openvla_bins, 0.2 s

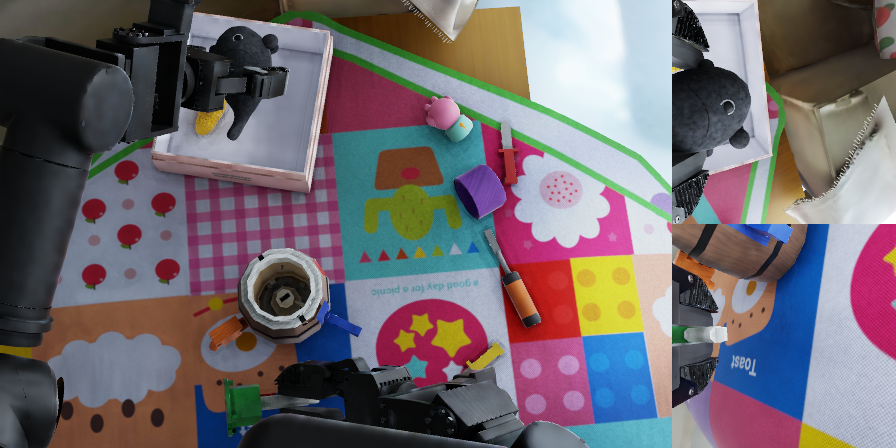R -52 198 1033, -71 8 70, 8 100 -3, 14. L -105 -185 1084, 37 -24 90, 91 28 -30, 67. Camera 1115, 0 -23 -97

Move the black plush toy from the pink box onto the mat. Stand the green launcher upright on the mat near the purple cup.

143 129 124 140 132 115 0 117 146 120 127 123 114 80
